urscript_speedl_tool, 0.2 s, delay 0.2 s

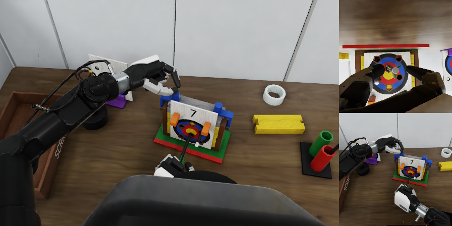R 23 758 408, 17 41 90, -98 -4 21, 35, tips -5 114 184, -5 168 179, -14 122 115, -33 124 111, -52 128 109. L 22 620 560, 87 36 -33, 36 -2 93, 5, tips 9 132 174, 7 155 172, 17 123 114, 36 124 110, 55 128 108. Camera 815, 0 79 61, 100 0 0

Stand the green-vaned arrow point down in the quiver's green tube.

speedl(in_tool([-0.019, -0.008, 0.030, 0.00, 0.00, 0.00]), a=5) # right
rq_move(152) # right
set_thumb([0.000, 0.000, 0.000]) # right
set_index([0.000, 0.000, 0.000]) # right
set_middle([0.000, 0.000, 0.000]) # right
set_ring([0.000, 0.000, 0.000]) # right
set_little([0.000, 0.000, 0.000]) # right
speedl(in_tool([0.000, 0.000, 0.000, 0.00, 0.00, 0.00]), a=5) # left
rq_move(249) # left
set_thumb([0.000, 0.000, 0.000]) # left
set_index([0.000, 0.000, 0.000]) # left
set_middle([0.000, 0.000, 0.000]) # left
set_ring([0.000, 0.000, 0.000]) # left
set_little([0.000, 0.000, 0.000]) # left
